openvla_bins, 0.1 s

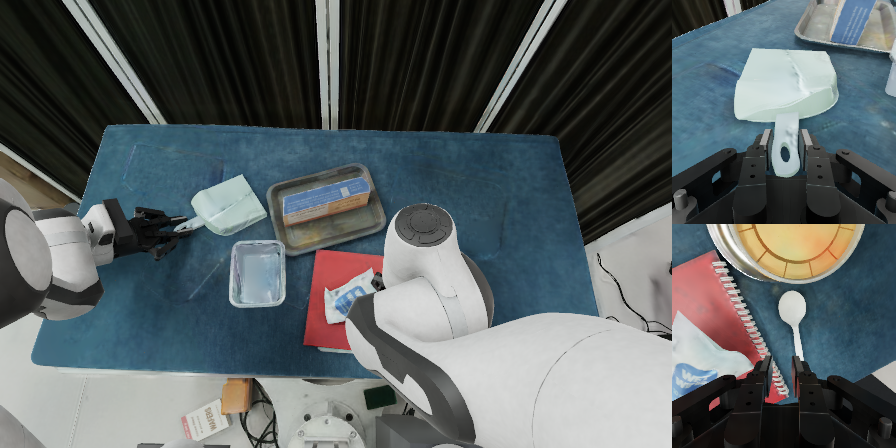R 130 160 751, 7 49 87, 86 40 -30, 19. L -354 7 880, 69 -18 70, 53 78 -32, 25. Camera 843, 1 -38 -93

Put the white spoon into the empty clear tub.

129 128 128 127 124 126 57 128 128 128 128 128 128 1
